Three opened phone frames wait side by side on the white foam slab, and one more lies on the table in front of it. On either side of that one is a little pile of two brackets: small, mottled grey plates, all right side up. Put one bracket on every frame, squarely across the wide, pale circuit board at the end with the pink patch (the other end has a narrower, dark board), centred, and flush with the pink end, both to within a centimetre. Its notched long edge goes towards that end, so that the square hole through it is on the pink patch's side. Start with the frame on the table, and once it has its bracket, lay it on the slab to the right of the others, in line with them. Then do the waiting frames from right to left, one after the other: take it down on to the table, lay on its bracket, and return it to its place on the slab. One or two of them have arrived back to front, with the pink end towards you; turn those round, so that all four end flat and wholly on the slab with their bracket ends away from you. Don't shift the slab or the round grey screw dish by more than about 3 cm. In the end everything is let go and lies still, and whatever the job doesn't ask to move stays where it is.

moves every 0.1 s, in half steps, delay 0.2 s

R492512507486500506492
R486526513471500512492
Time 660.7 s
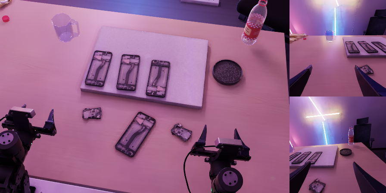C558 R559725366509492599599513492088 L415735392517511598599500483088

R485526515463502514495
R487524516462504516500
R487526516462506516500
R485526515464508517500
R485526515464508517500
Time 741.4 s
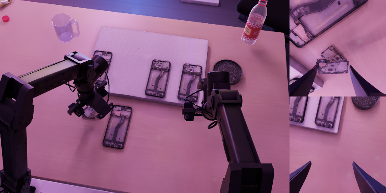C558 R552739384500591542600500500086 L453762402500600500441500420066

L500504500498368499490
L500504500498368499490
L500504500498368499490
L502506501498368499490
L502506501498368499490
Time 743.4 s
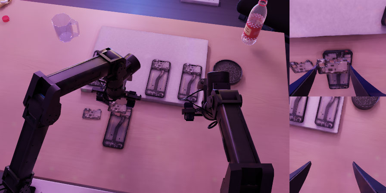C558 R552739384500591542600500500086 L478762404501600500598499480066

L515506501502494501490
L509506500
L504506502
L502506505
L502506505
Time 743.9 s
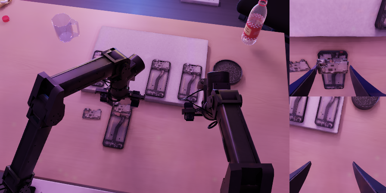C558 R552739384500591542600500500086 L481762404500600500599500483066

L500506504
L500504504
hold
hold
hold
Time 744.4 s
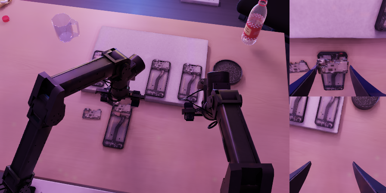C558 R552739384500591542600500500086 L481762404500600500599500484066

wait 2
L500510500
L499520502500502500490
L499524502
L499522502
L499516502500502500490
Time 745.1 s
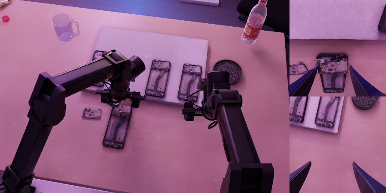C558 R552739384500591542600500500086 L481765404500600500599500484066

L497512501
L497508501
hold
L499500502500502500523
L499500502500502500523
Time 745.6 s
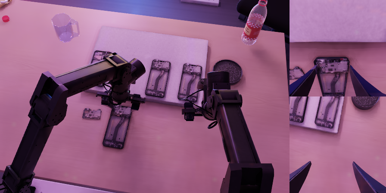C558 R552739384500591542600500500086 L481768404500600500599500483066

L497500501498502499516
L500498500
L499482493505500498500
L499466486513500498500
L495464470525498495500
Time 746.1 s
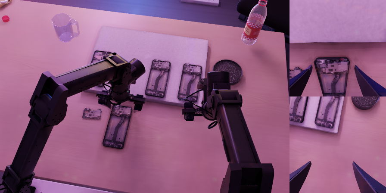C558 R552739384500591542600500500086 L481768404500600500598500482087

L497474455533498493500
L497484453534498491500
L500486466532498490500
L499488477527496492500
L501492489518496496500
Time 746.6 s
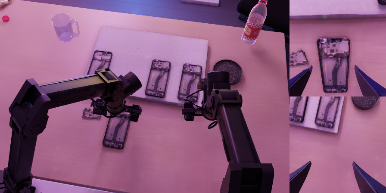C558 R552739384500591542600500500086 L478763394503598519598501481087

L502492492514496496500
L498492490514498496500
L499490486514498496500
L499492488514498496500
L500492491514498496500
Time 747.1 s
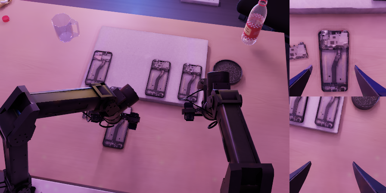C558 R552739384500591542600500500086 L478762390505595532598501482087

L500492491514498496500
L500492491512498495500
L500494496508498497500
L502494501505498498500
L501494503
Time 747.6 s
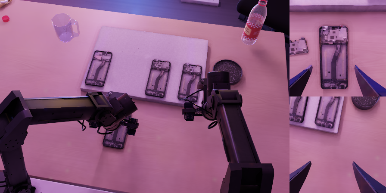C558 R552739384500591542600500500086 L477762387507592538598500482087

L501496503
L501496503
L501494503
L501496503
hold
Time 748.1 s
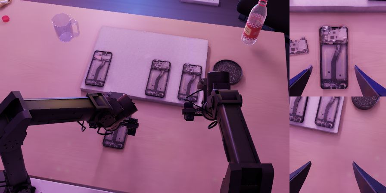C558 R552739384500591542600500500086 L477762387507592539598500482087

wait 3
L501518507
L504536514
L505544516
L503540515
L503528511
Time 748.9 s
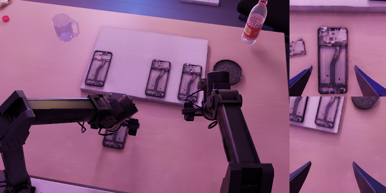C558 R552739384500591542600500500086 L478765388507591540599500483087

L503522506
L504514502498502499475
L500510500497500501475
L499510497497500501485
L500510496497502501489
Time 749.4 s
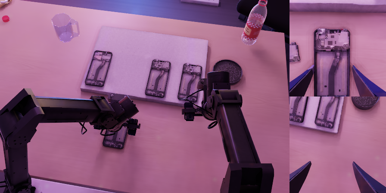C558 R552739384500591542600500500086 L479769391508591542599499483075

L499510497496502503489
L499510497496502503489
L498492495
L497476494
L497454494
L498436499
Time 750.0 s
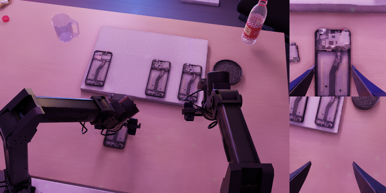C558 R552739384500591542600500500086 L478768390507591540599500483074

L503452504
L499478502
L497492501
L501490503
L504490502
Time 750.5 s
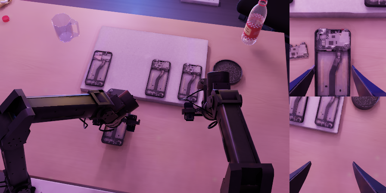C558 R552739384500591542600500500086 L478761390506592540599501483074

L504490502
L503492504
L501494503
L502496501
hold
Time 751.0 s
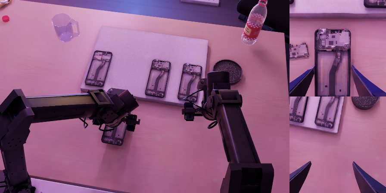C558 R552739384500591542600500500086 L478761390507592540599500483074

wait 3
L500490521
L504482540
L507486560
L507496565
L508500558
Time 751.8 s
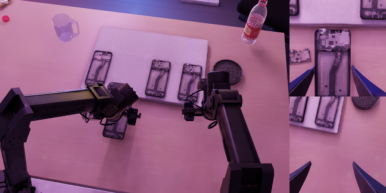C558 R552739384500591542600500500086 L479757397507591541599500484074

L509502559
L509506564
L511508569
L508506545
L508506545
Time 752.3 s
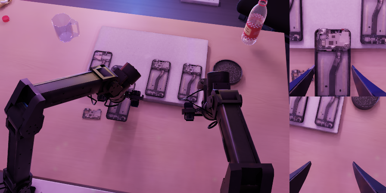C558 R552739384500591542600500500086 L482756414507591541599500484074

L511506556
L514506568
L503508545
L507506542
L514506555
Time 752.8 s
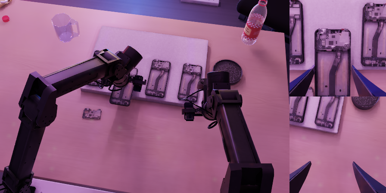C558 R552739384500591542600500500086 L483756427507591541599500484074

L513506570499502497490
L501508546
L505518541
L513526552
L511538540
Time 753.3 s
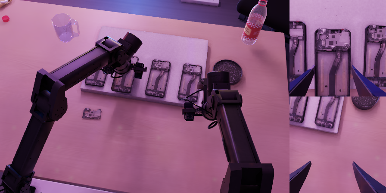C558 R552739384500591542600500500086 L484756441507591542599500484074

L501542519
L503530506
L509522505
L510514503
L509512500
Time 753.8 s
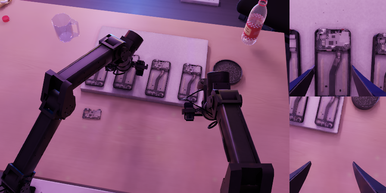C558 R552739384500591542600500500086 L485763448506591541599500484074

L507508499498500499514
L507508499498500499514
L505508498498502499511
L503510495
L503496490
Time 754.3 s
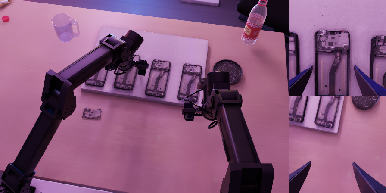C558 R552739384500591542600500500086 L485763449507591541599500484086

L503480486
L500460475
L497440471
L498454483
L497482492
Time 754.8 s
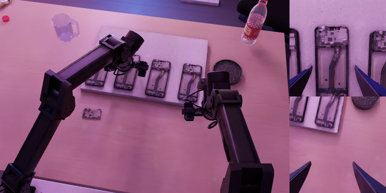C558 R552739384500591542600500500086 L485758445507591540598500483087

L497498496
hold
hold
hold
hold
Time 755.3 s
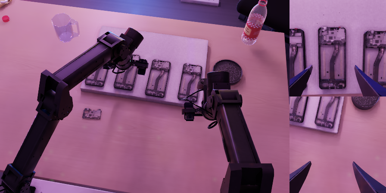C558 R552739384500591542600500500086 L485756444507591540598500483087

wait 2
L475498505496498500500
L450498510493498501500
L426498515490500502500
L418498518490500502500
L427498514490502502500
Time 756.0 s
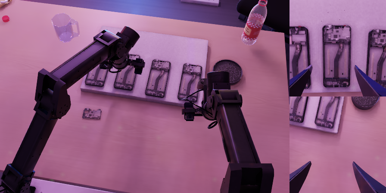C558 R552739384500591542600500500086 L480756445507593537599499484087

L453498507494502503500
L462500503495504502500
L465500502495504502500
L463498505495502502500
L465498506
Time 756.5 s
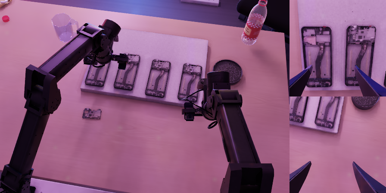C558 R552739384500591542600500500086 L466756447506595532599499484087

L475498505496502500500
L481500501
L484500501
L484502501497502501500
L485498503
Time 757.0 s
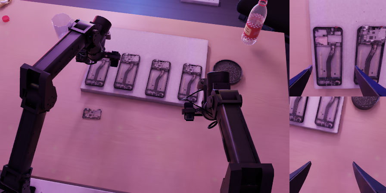C558 R552739384500591542600500500086 L459756449505596528599499484087

L485498503497500501500
L489498503
L493502501
L496508498
L499508497
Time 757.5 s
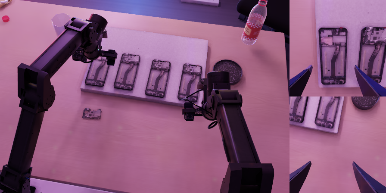C558 R552739384500591542600500500086 L457754450505596528599499485087

L499510497
L499508497
L498508499
L498506499
hold
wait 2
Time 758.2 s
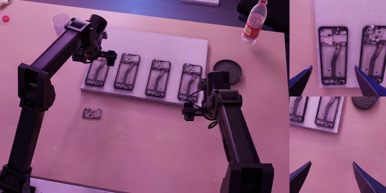C558 R552739384500591542600500500086 L456755449505596527599499484087

hold
L502522505
L502542510
L504548514
L504540514
L504526514
L503518511
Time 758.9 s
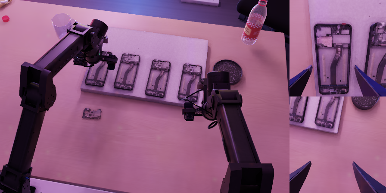C558 R552739384500591542600500500086 L456763450504596526599500484087

L503514508503498499475
L502514510503498499475
L502514505500500500485
L500514504500500500489
L501514503500500500489
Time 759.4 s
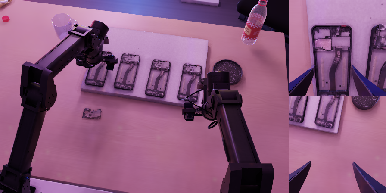C558 R552739384500591542600500500086 L457764451505596527599500485074

L501514503500500500489
L500498500
L499484497
L497466492
L498446487
L500452491
L502464496
L502478501
L500480500
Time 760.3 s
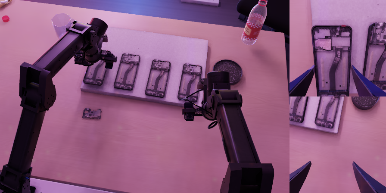C558 R552739384500591542600500500086 L456760450504597526599500485074

L502480501
L502480501
L501484503
L501488503
L500494500
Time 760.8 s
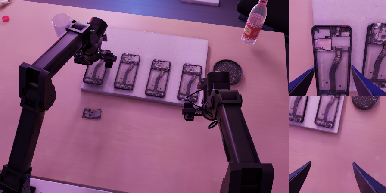C558 R552739384500591542600500500086 L456758449504596526599500485074

hold
hold
hold
hold
L506504480
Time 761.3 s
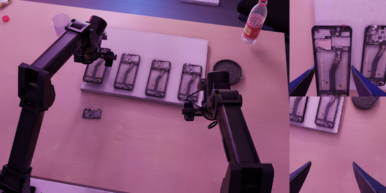C558 R552739384500591542600500500086 L456757450505596527599500485074

L513502462
L526498446
L534496441
L528498447
L525500448
L525500443
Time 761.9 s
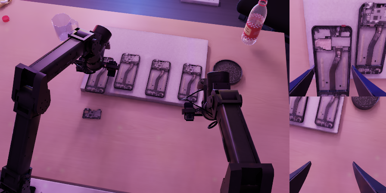C558 R552739384500591542600500500086 L461757436504597526599500483074

L529500436
L521500459501500498490
L519500460
L520502449
L528502434
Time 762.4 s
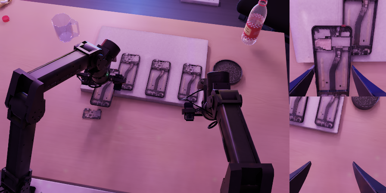C558 R552739384500591542600500500086 L465757423505596526599500483074

L523502456
L517502459
L518502449
L527502433
L522502458
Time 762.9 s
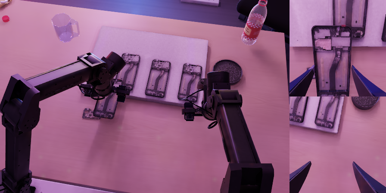C558 R552739384500591542600500500086 L470757409504596526599500483074

L516506461503498499490
L518512449
L527514431
L520510458
L510528476
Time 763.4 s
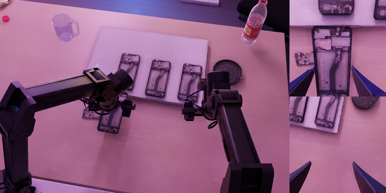C558 R552739384500591542600500500086 L475758396505596526598500482074

L508550480502498501490
L508540481
L508534493
L504534500
L501536498
